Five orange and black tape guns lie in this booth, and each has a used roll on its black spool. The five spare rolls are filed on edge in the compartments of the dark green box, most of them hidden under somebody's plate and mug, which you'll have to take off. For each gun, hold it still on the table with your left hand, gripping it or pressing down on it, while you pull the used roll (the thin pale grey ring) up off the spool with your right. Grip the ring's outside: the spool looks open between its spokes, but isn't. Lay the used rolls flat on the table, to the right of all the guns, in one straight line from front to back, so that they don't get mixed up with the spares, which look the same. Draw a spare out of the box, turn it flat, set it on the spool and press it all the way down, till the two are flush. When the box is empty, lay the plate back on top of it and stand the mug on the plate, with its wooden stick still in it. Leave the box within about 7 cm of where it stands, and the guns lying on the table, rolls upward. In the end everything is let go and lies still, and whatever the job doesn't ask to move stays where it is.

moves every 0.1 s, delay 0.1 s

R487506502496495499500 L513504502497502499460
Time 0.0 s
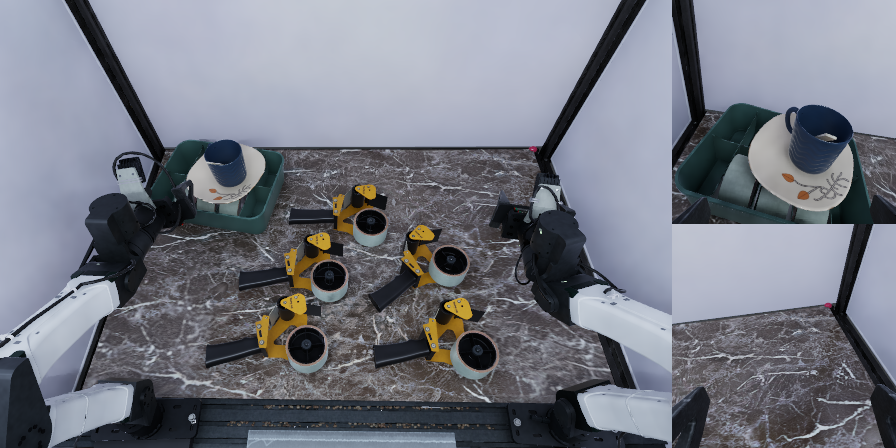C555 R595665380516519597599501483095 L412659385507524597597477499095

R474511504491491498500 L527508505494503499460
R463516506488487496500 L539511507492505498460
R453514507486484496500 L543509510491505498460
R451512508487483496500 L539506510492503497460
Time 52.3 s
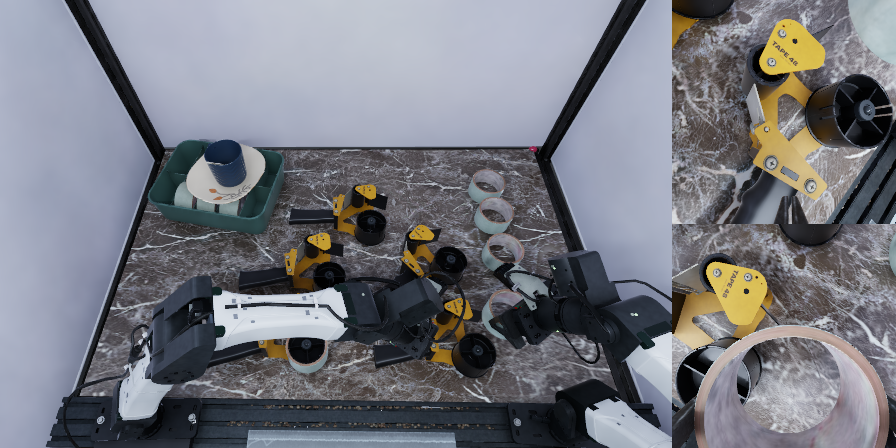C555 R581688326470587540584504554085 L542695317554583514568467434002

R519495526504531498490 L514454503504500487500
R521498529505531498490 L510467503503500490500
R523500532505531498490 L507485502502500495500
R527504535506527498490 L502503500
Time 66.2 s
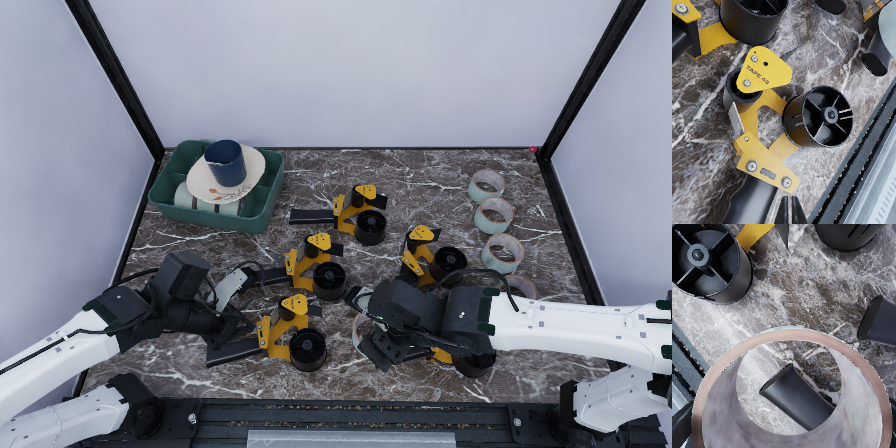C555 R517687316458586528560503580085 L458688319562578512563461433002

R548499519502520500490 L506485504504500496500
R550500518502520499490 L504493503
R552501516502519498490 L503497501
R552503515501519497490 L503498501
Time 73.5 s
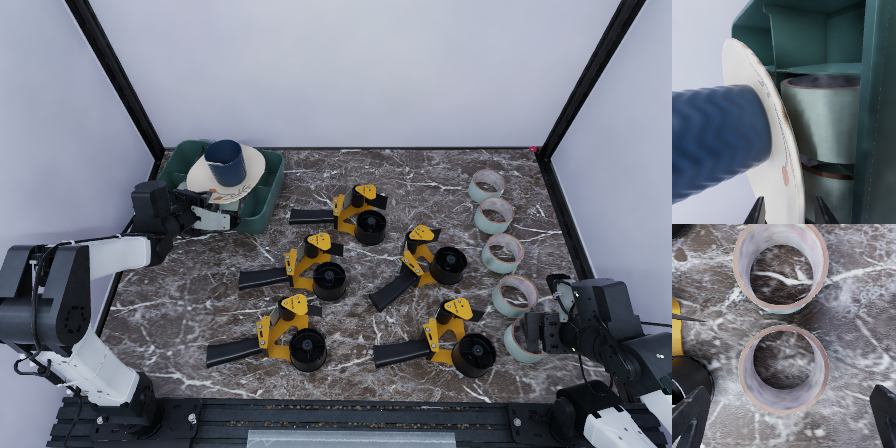C555 R599691321498585552600500504094 L422690400526546585485589456029

L502500508
L502501507
L502502504
L500502502499499497500
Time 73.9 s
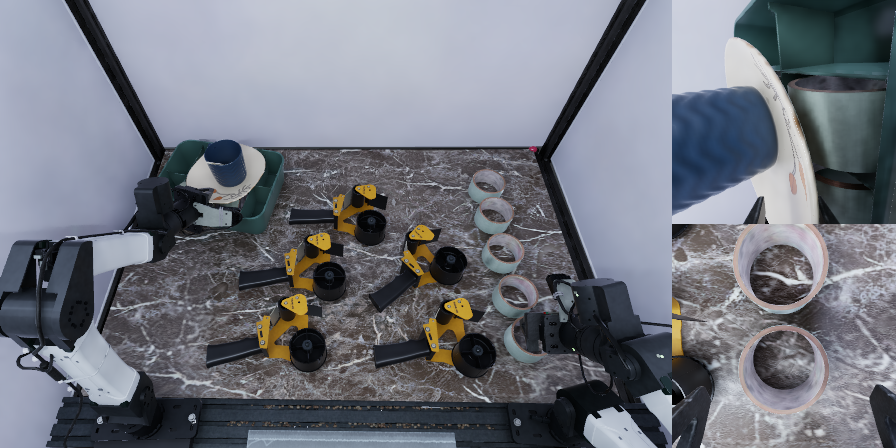C555 R599691321498585552600500504094 L423689403526546585484589457029

L500501500499499497500
L500500500499499497500
L500500500499499497470
L500500500499499498470
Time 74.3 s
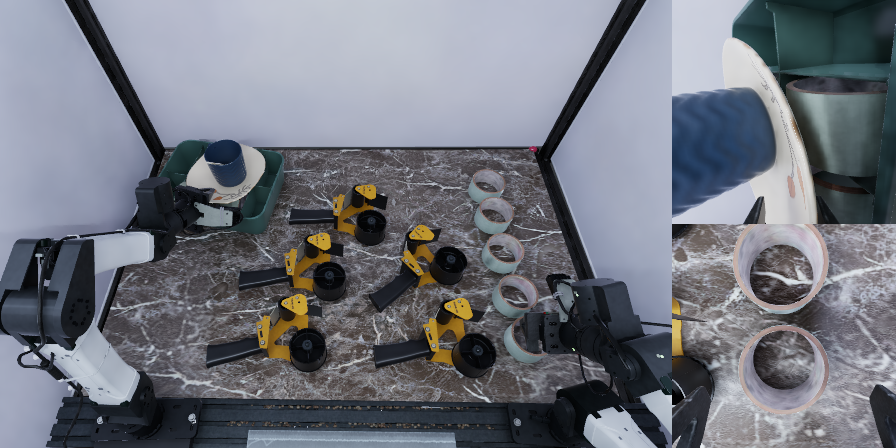C555 R599691321498585552600500504094 L423690403526547585484588456023

L500498500500499498484
L500496501501499498492
L500496501501499499492
L500496500501499499492
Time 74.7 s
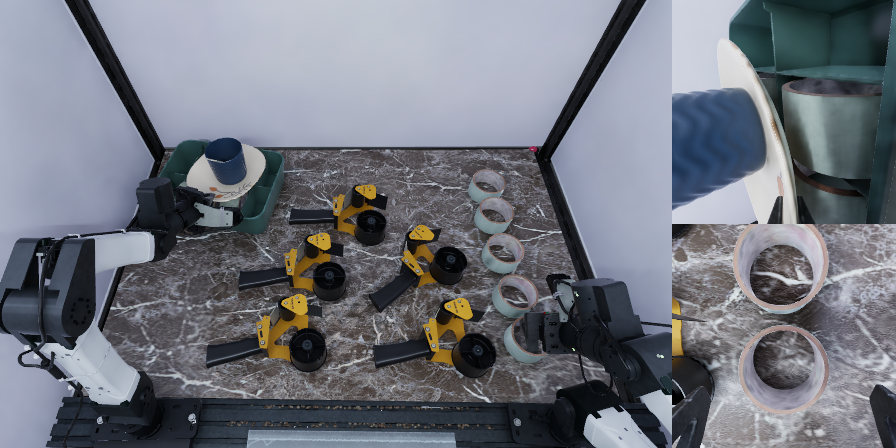C555 R599691321498585552600500504094 L423691403526547584486588455008

L500496500
L500497500
L499497500
L499497500
L499497500
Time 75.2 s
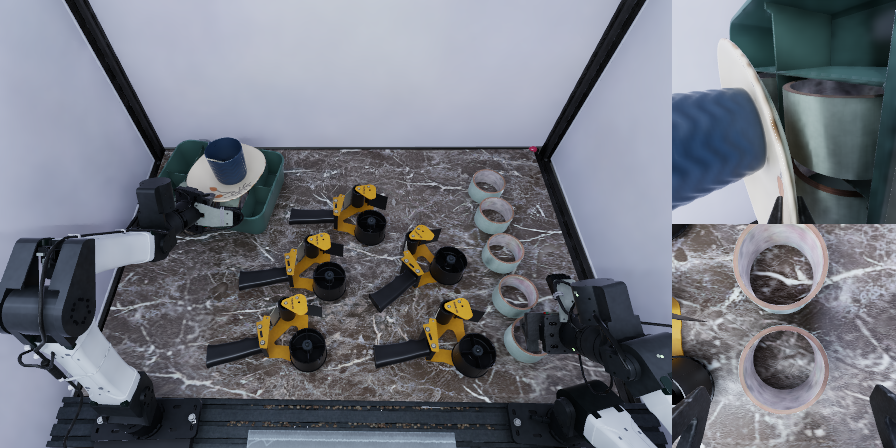C555 R599691321498585552600500504094 L423691403526547584486588455008

L499497500
L499497500
L499497500
L499489500506500499492
L499481500510500497492
L500473501515500496492
L500464502518500495492
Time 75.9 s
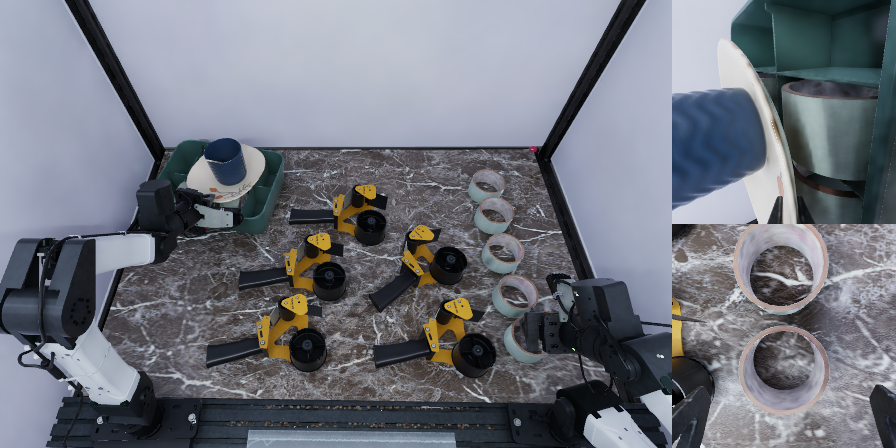C555 R599691321498585552600500504094 L423691402526546585488589456008

L501454505522501495492
L501445507525502495492
L501434505524500497492
L500423503523498498492
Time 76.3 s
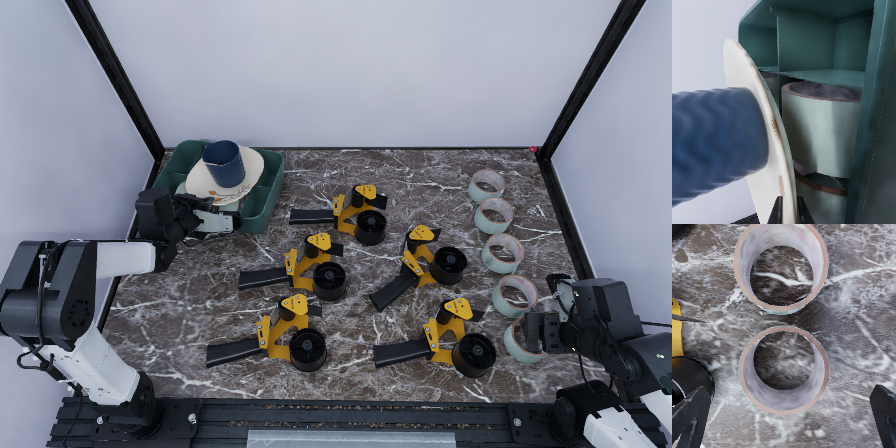C555 R599691321498585552600500504094 L423691400526541587492591459008

L500424505522498499492
L495430500521492500492
L493441493520487501492
L492446487520483502492
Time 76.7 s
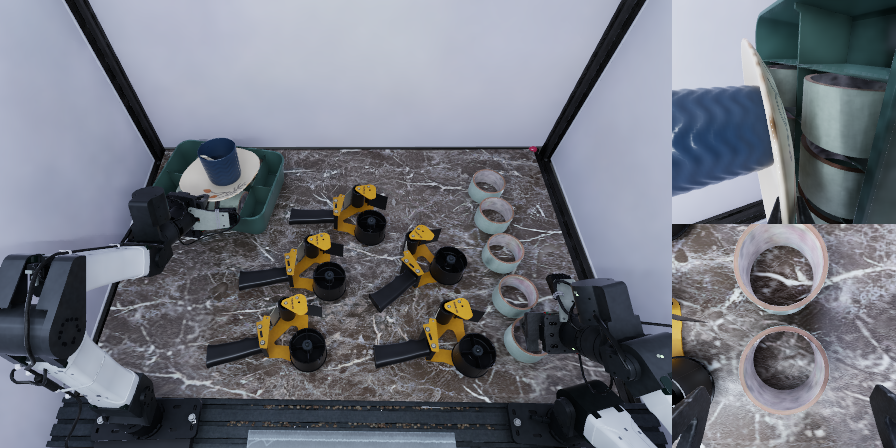C555 R599691321498585552600500504094 L421686397521540589496591460008

L490444486522481503492
L487443489523479502492
L483442491523477502492
L482441491524476501492
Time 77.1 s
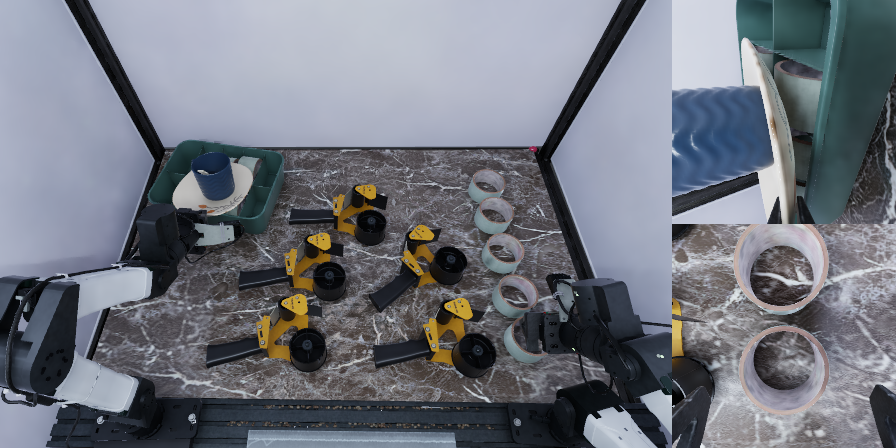C555 R599691321498585552600500504094 L421688388506543590497590457008

L481443491524475501492
L479444490523474501492
L478446490523473500492
L478447488522473500492
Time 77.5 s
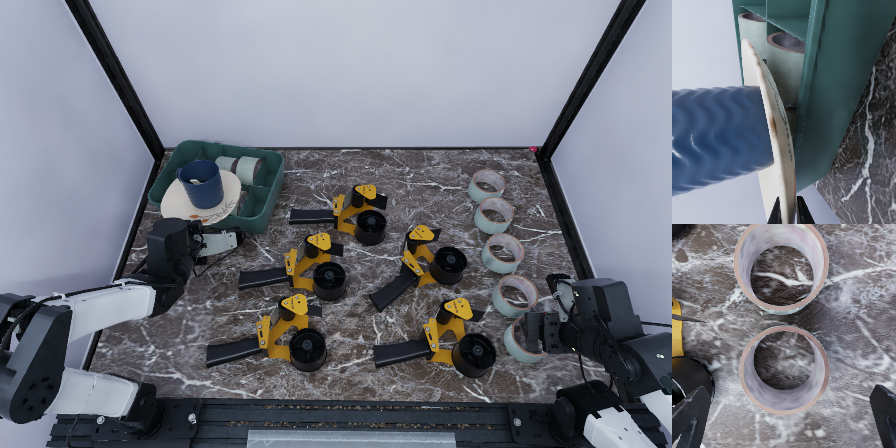C555 R599691321498585552600500504094 L418687380488541590499591459008

L477449487522472500492
L477451485522471499492
L476452484521470499492
L475455481521469499492
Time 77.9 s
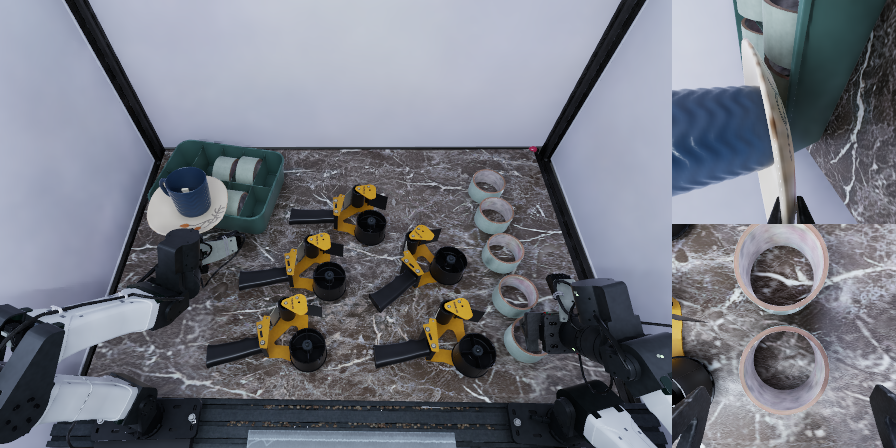C555 R599691321498585552600500504094 L416686374471538588502592461008

L474458478520467499492
L473461475519467499492
L472465471517468500492
L470467468516471501492
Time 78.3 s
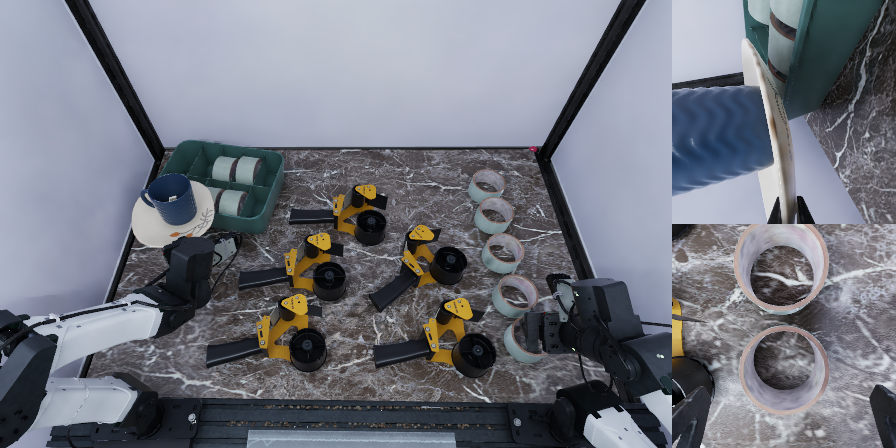C555 R599691321498585552600500504094 L413685367455534583508594466008

L470467466515474502492
L470468465515477502492
L470472463513478504492
L470481465511481506492
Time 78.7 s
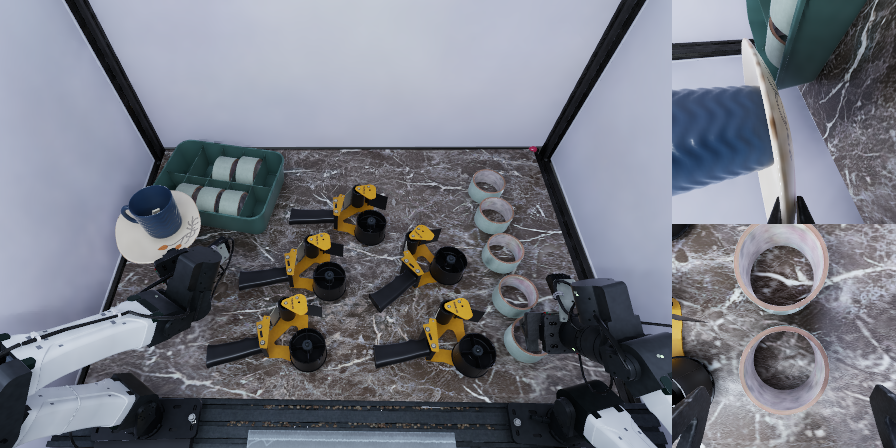C555 R599691321498585552600500504094 L410683358447533578517594471008

L470490466509482509492
L473499475509485510492
L476502483509487511492
L480501490510489512492
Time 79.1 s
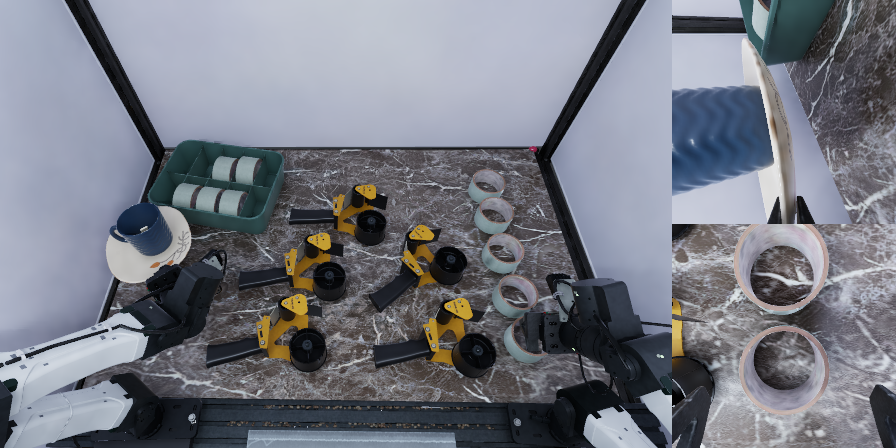C555 R599691321498585552600500504094 L406688350444536574521593471008

L483498496512490511492
L486494501514490510492
L487492503514490509492
L488489504514490509492
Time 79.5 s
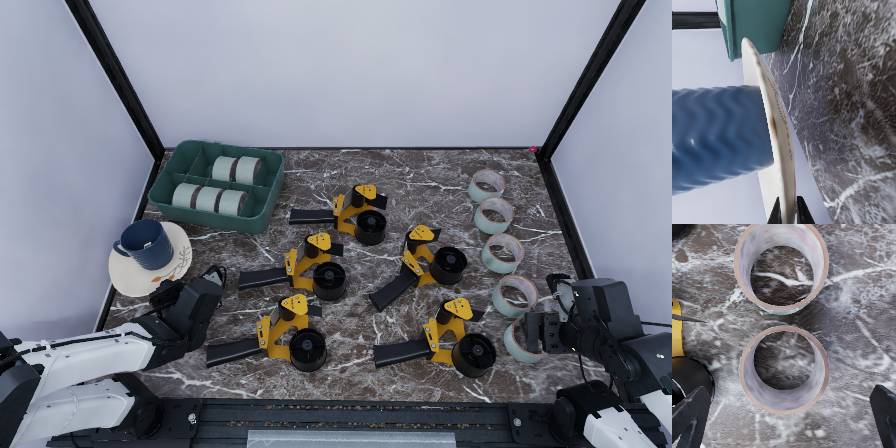C555 R599691321498585552600500504094 L404697348443536574519593469008

L487488504514491509492
L487489504513491508492
L487490504513491508492
L487490505510490506492
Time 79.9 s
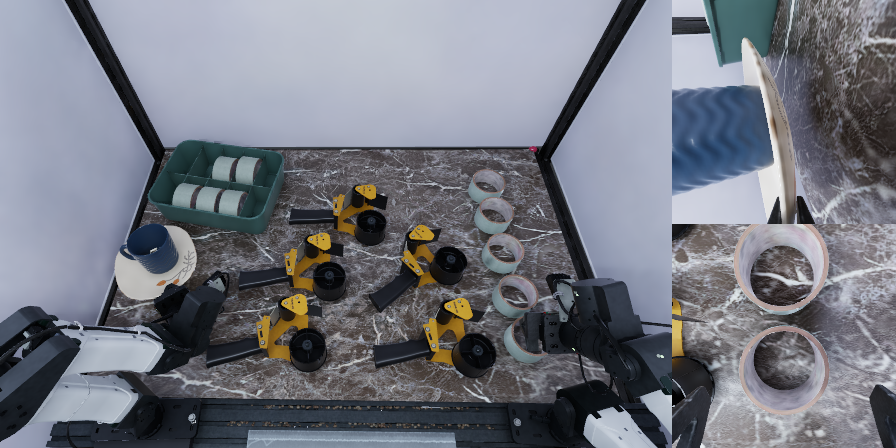C555 R599691321498585552600500504094 L405703348445534576518594470008

L487492506508490504492
L487493505506490502492
L488496505504491500492
L490499505502492499492
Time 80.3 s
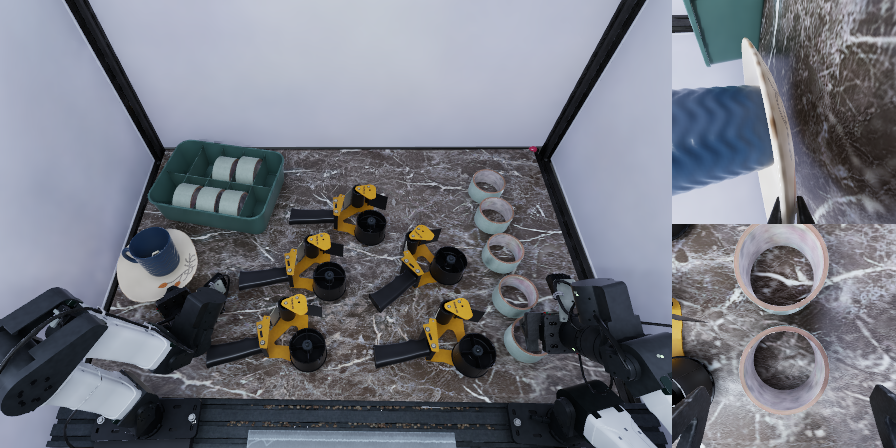C555 R599691321498585552600500504094 L404707349444536575519593469008

L491500506501492499492
L491496506502492502492
L491498506501493502492
L491502503499495503492
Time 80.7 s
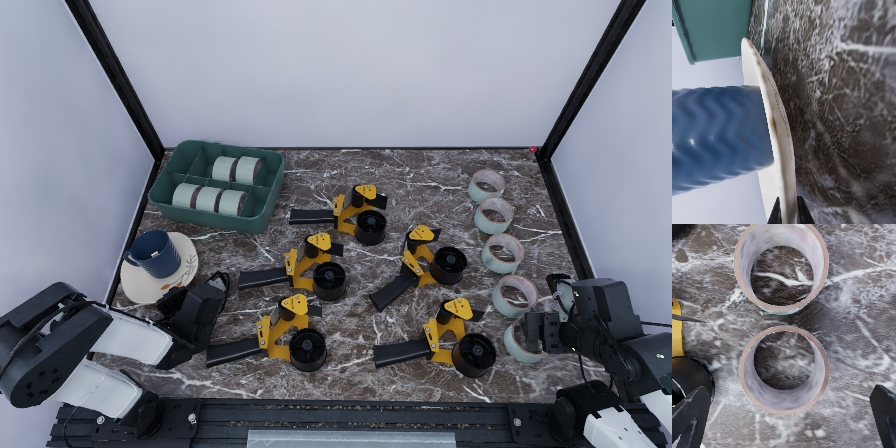C555 R599691321498585552600500504094 L404709350445540573525591469008

L491505502497495502492
L491505501497496503492
L492508500495497503492
L492511499493498502492
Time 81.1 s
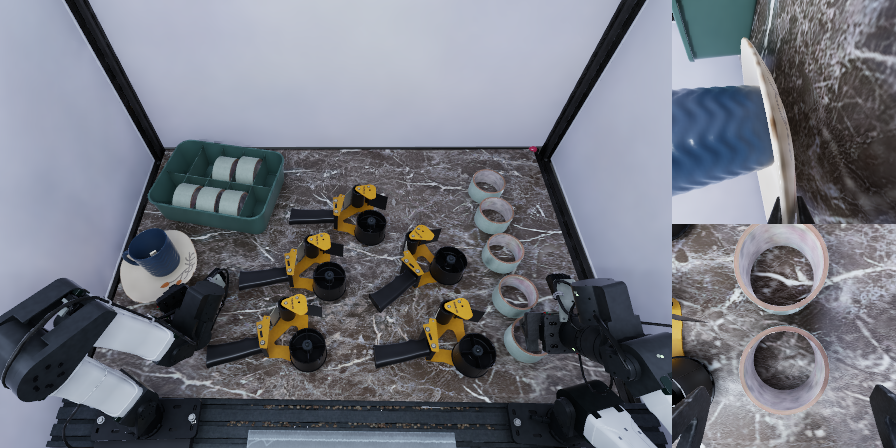C555 R599691321498585552600500504094 L403709351444540572528591471008

L493514499492498502492
L493516498491499501492
L494515497491499502492
L494514496491500502492
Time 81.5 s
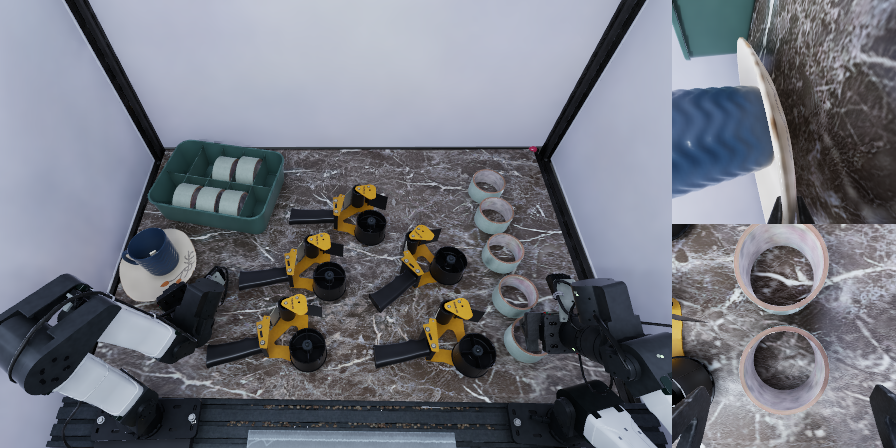C555 R599691321498585552600500504094 L403710352444542571530591471008

L495513495492500502492
L495512495492500503492
L495512495492500503492
L495512495492500503492
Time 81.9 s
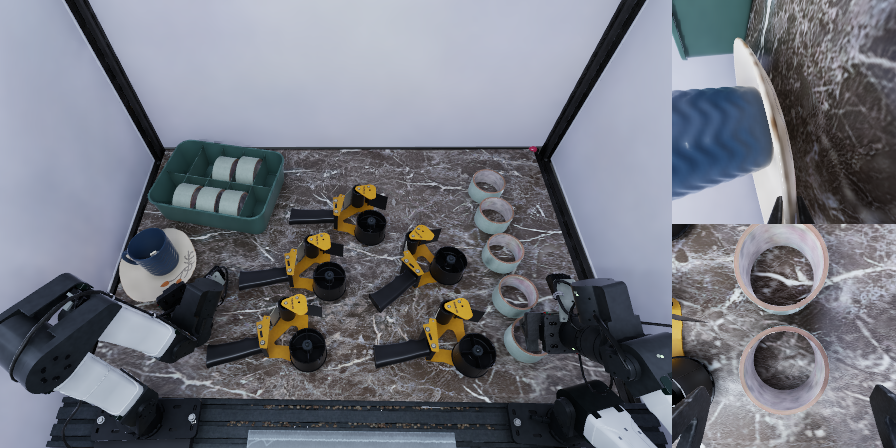C555 R599691321498585552600500504094 L403711352444542571530590470008

L495511495492500503492
L496509494493500503492
L496507494494500503492
L497506494495500502492
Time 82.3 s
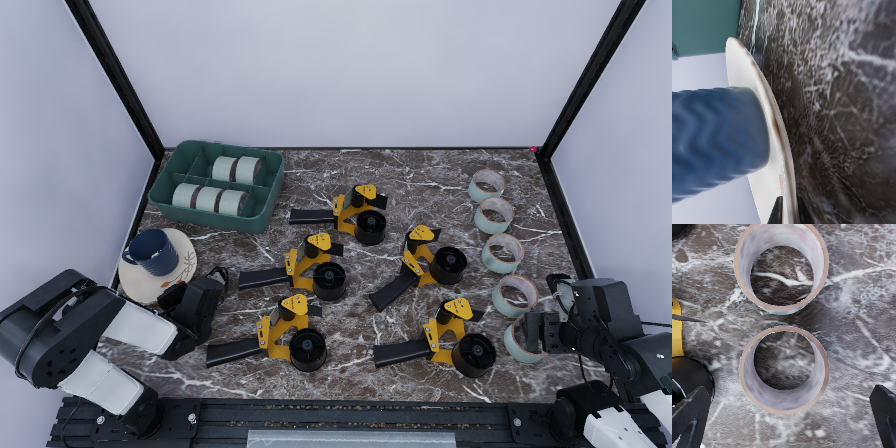C555 R599691321498585552600500504094 L402712352443544570530590467008

L497505495496500502492
L497504495497500502492
L498502496
L498501497
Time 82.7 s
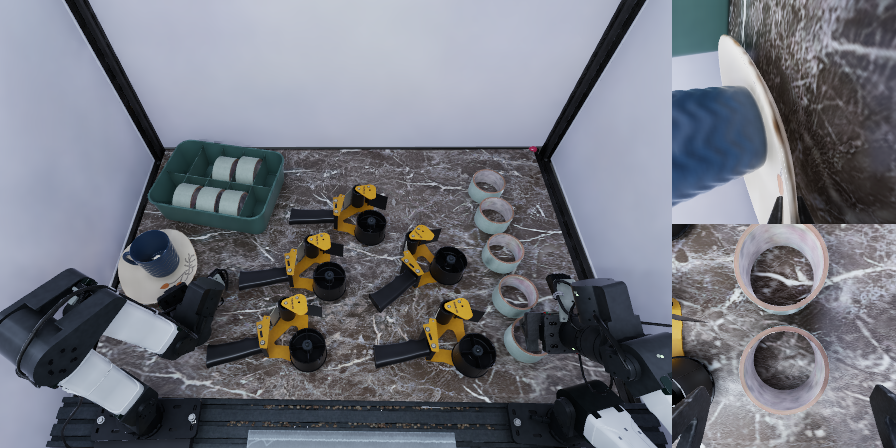C555 R599691321498585552600500504094 L402713351443546568529589465008

L498500498
L498500498
L498498498500500501514
L498496498500500501512
L499496498500500500511
L502494501
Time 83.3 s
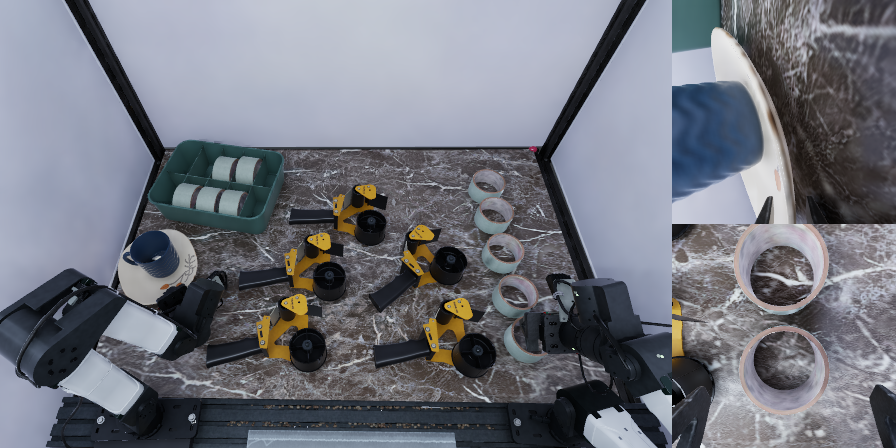C555 R599691321498585552600500504094 L401714350442547567528588462019

L509492495500500497500
L515491490498500494500
L520489485495500492500
L524488484494500490500
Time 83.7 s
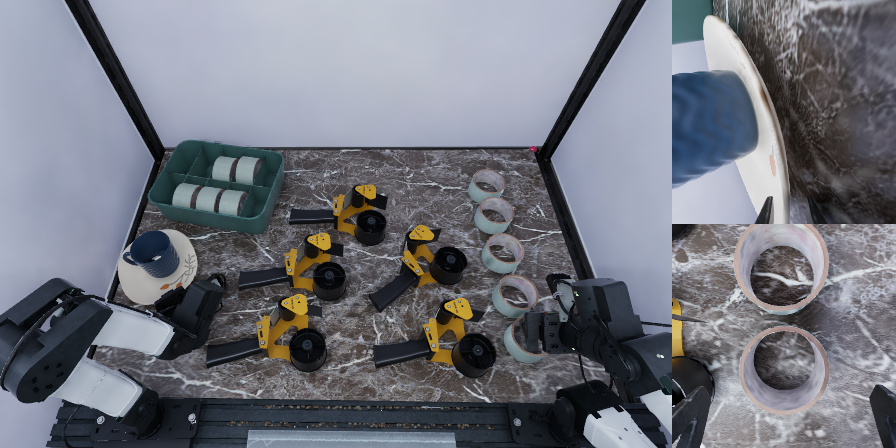C555 R599691321498585552600500504094 L402713347443550565530586460019

L522473485494500492500
L519458487494499495500
L521450497497497492536
L522451505498496489536
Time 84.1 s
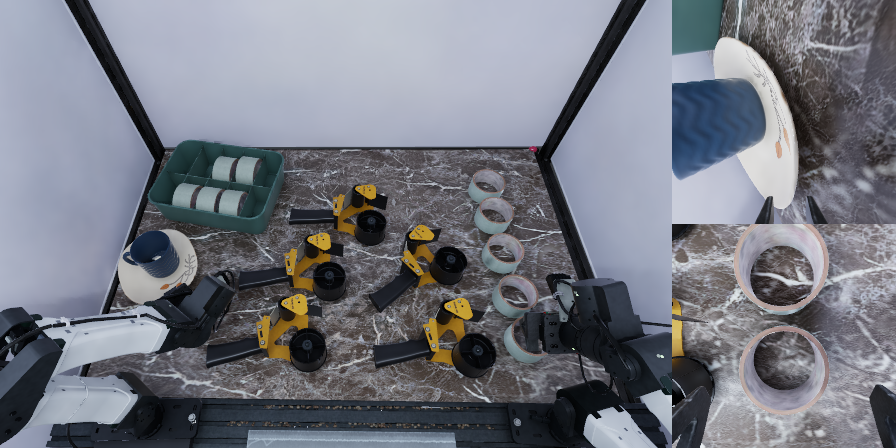C555 R599691321498585552600500504094 L409704345448558563538581456025

L523466510497494484524
L525476515497493480500
L527482522498493476500
L527485527500492473500
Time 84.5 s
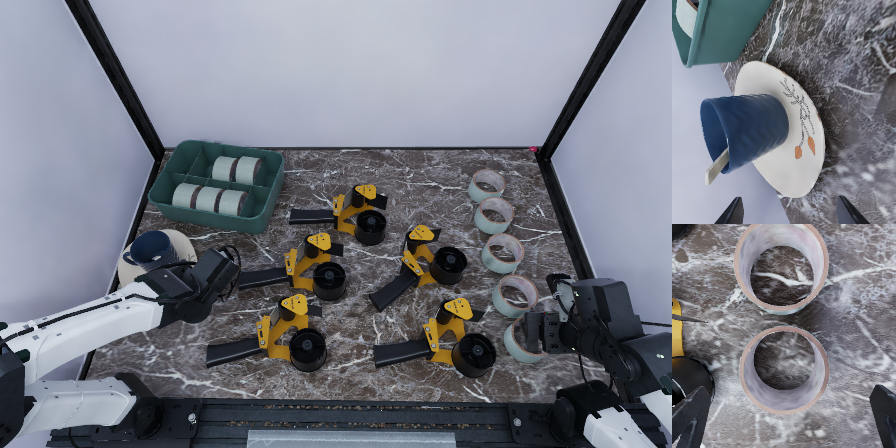C555 R599691321498585552600500504094 L416693348454567558552573457055

L526485531502492471500
L527484535504493470500
L525483539505494470500
L525482543507495469500
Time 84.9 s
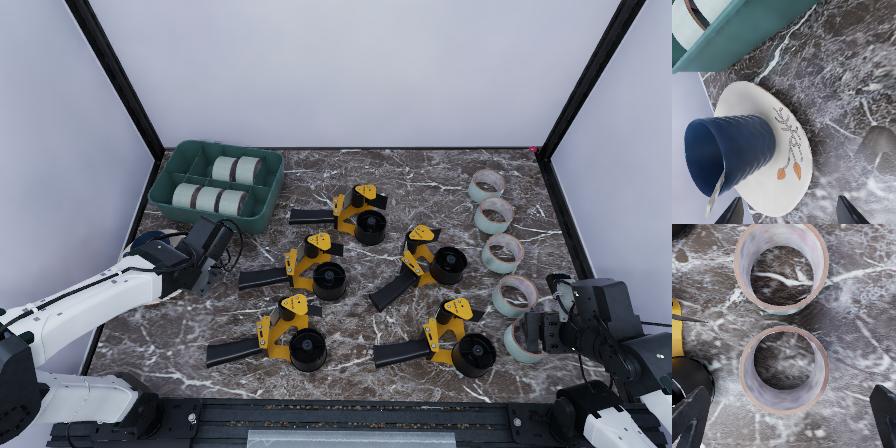C555 R599691321498585552600500504094 L420690356466578552573557462055

L523480547509496468500
L523477552511496468500
L521475556513497467500
L519473559515498467500
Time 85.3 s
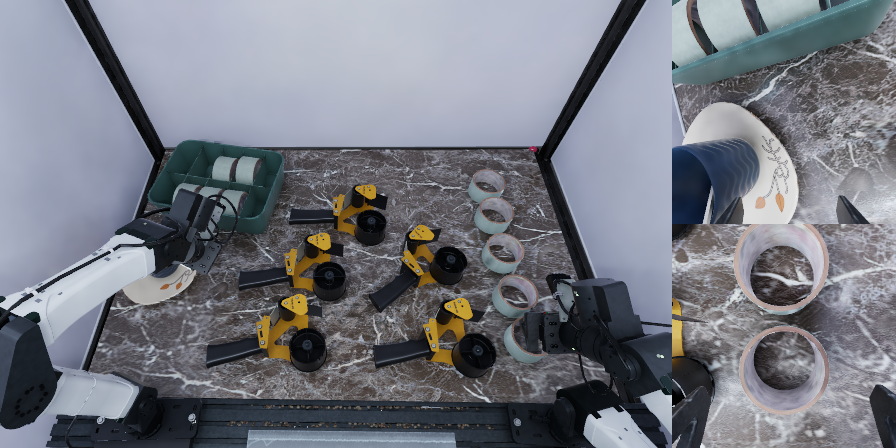C555 R599691321498585552600500504094 L422689365482585549589535470055

L517473561516499469500
L516471563517499470500
L520475565517501476500
L522478566516502480500
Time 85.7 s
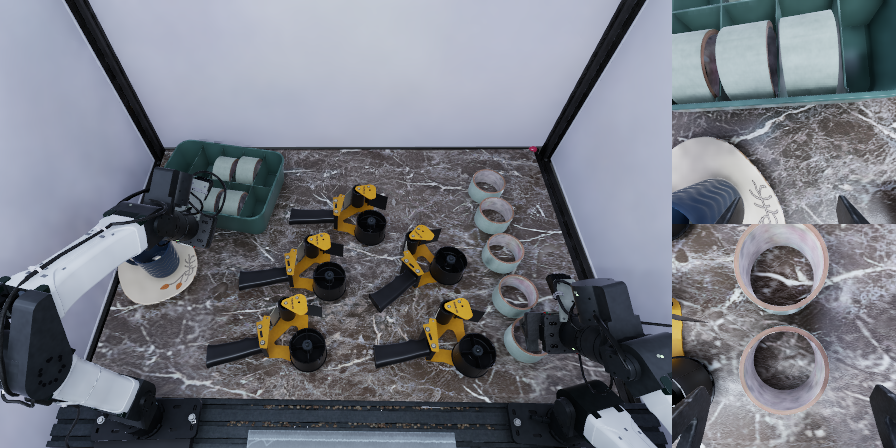C555 R599691321498585552600500504094 L422687378500585552597512479055

L523484562515503487500
L522485556513503491500
L519484549513503494500
L515480538513502496500
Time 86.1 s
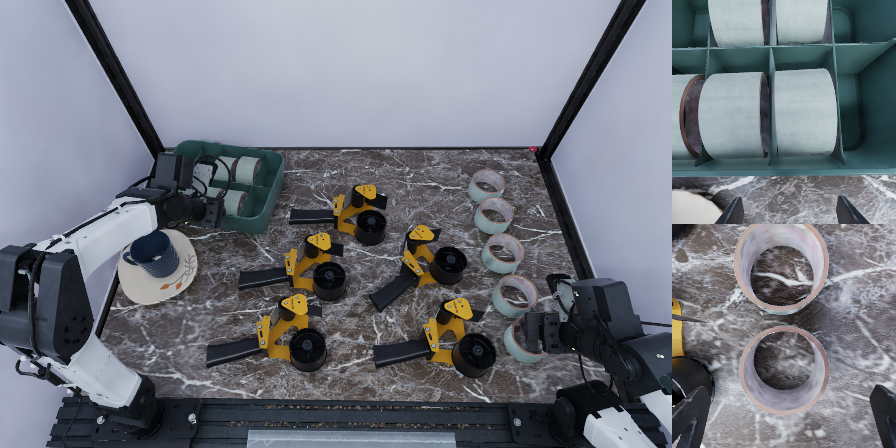C555 R599691321498585552600500504094 L426690391509584554598502480055

L514480534513502496500
L513480532512502497500
L514481533511503497500
L514482532511503498500
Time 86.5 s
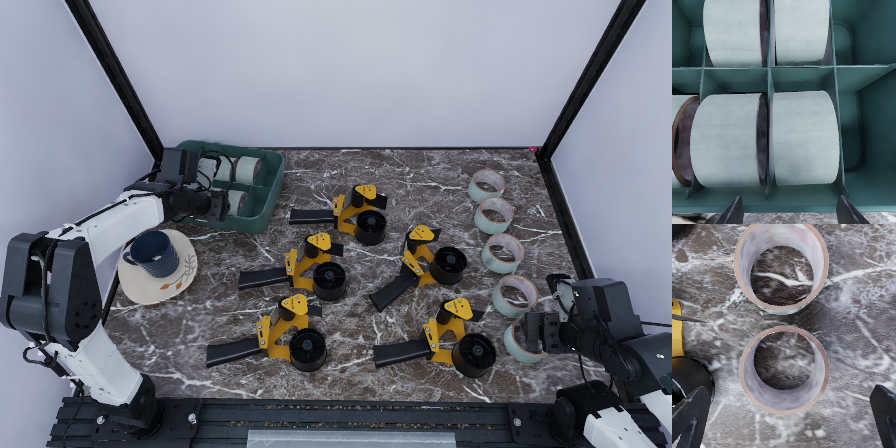C555 R599691321498585552600500504094 L427691396510583555598501481055

L514482529511503498500
L513482527511503498500
L514481527511503498500
L514481528511503498500
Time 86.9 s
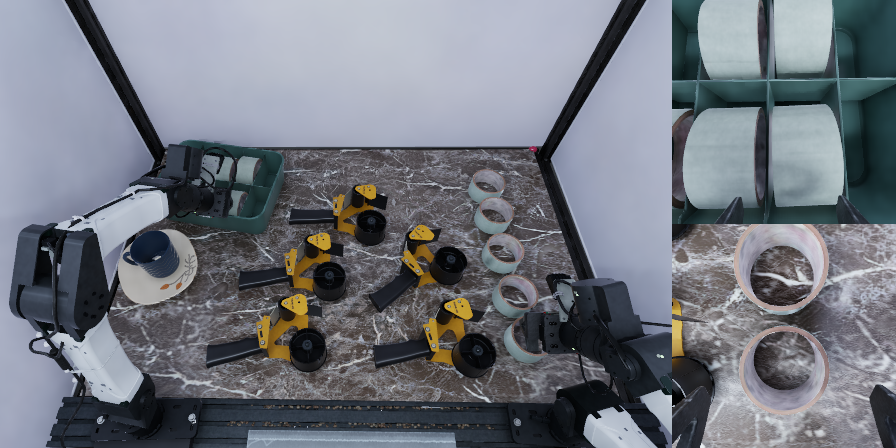C555 R599691321498585552600500504094 L428692399511583555598500481055

L514480525511503498500
L512479523511503498500
L512479520511503498500
L512478520511502498500
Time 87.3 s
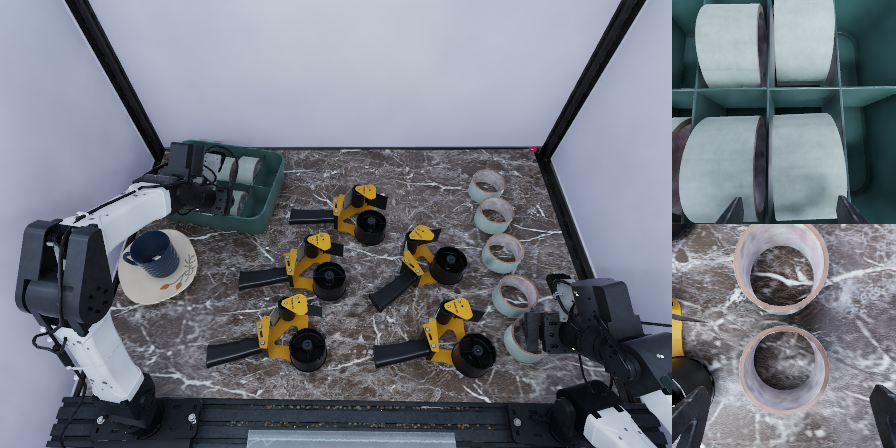C555 R599691321498585552600500504094 L428693401511583555598500481055

L512478519511503498500
L512478519511503498500
L510480517510502498500
L509485513508502499500
L507492507505502499500
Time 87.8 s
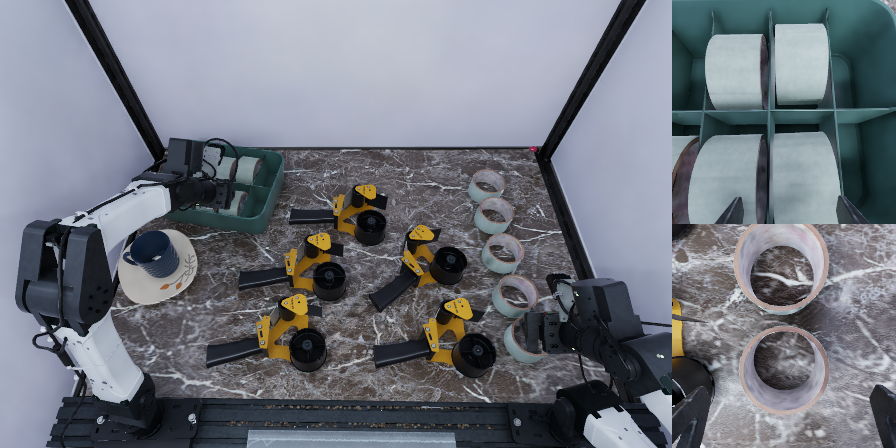C555 R599691321498585552600500504094 L429689405512579560598500480055

L504496503503502500500
hold
hold
L499502498
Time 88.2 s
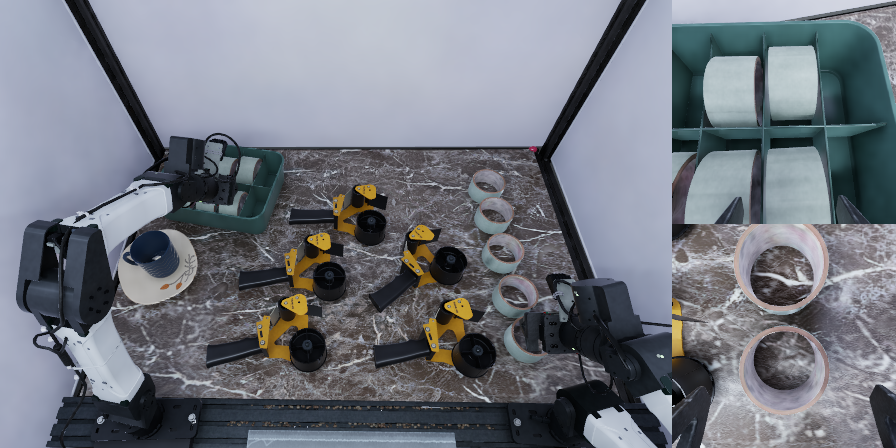C555 R599691321498585552600500504094 L431687407514576563598500479055

L499502498
L499502498
L499502498
L499502498
L499502498
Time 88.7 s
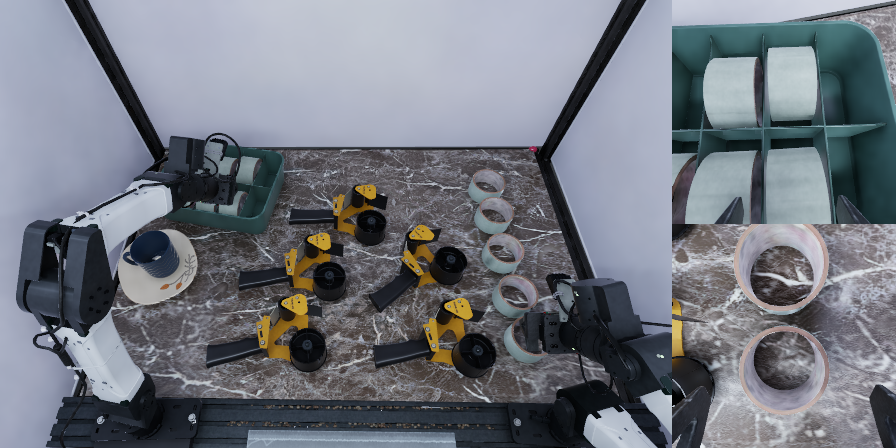C555 R599691321498585552600500504094 L431687407514576563598500479055

L499502498
L499502498
L499502498
L499502498
L499502498
L500502498
L499502498
L499502498
L503503499499497500500
L507504500499494500500
L507504500499494500500
L505505501499495500500
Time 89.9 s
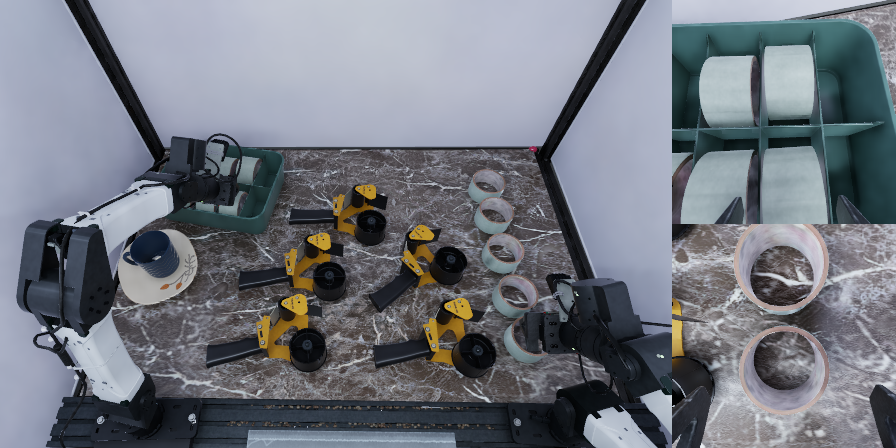C555 R599691321498585552600500504094 L432687406514576563598500479055

L500507502499495500500
L496508502499495500500
L496513502500496500500
L497517502500496500500
